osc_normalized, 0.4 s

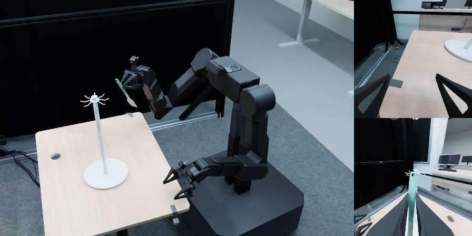R 603 -138 402, 85 52 7, 52 -86 0, 16. L 557 226 64, 93 -1 -36, -1 -100 1, 99. Base. Camera 1082 1248 1219, -39 -73 -56, -88 48 0

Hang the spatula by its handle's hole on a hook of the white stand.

[0.059, 0.012, -0.031, -0.032, -0.062, -0.084, 1.00, 0.000, 0.000, 0.000, 0.000, 0.000, 0.000, -1.00, 0.000, 0.000, 0.000]
